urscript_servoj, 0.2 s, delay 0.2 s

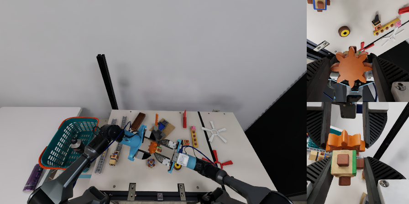R joints 29 68 -17 -47 -56 5, 200 -4 215, 39 92 -2, 84 -35 42, 43. L joints -30 71 -68 -34 66 -83, 197 32 237, 11 -65 -75, 85 -33 41, 60. Camera -87 36 853, 70 -2 -71, 1 -100 3
servoj([0.4981, 1.1829, -0.2891, -0.8191, -0.9715, 0.0807]) # right
rq_move(140) # right
servoj([-0.5265, 1.2436, -1.1814, -0.5922, 1.1605, -1.4445]) # left
rq_move(95) # left

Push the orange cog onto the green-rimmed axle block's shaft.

servoj([0.5056, 1.1717, -0.3132, -0.8169, -1.0434, 0.0828]) # right
rq_move(255) # right
servoj([-0.5773, 1.2596, -1.1422, -0.5788, 1.1150, -1.4999]) # left
rq_move(204) # left
